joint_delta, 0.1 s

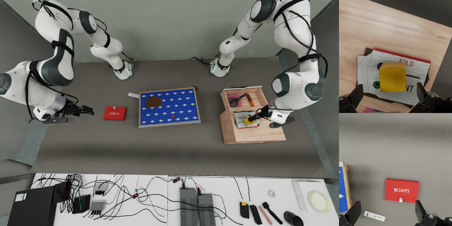R joints 13 12 -13 -82 4 92 -3, 612 -498 419, -4 3 -100, 6 -100 -3, 89. L joints 30 11 -27 -105 5 115 -19, 606 580 293, 0 0 -100, 35 -94 0, 88. Camera 833 38 1054, -33 -4 -94, 0 100 -4

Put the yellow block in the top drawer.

R500500500500500500500501 L499504501498502506498499
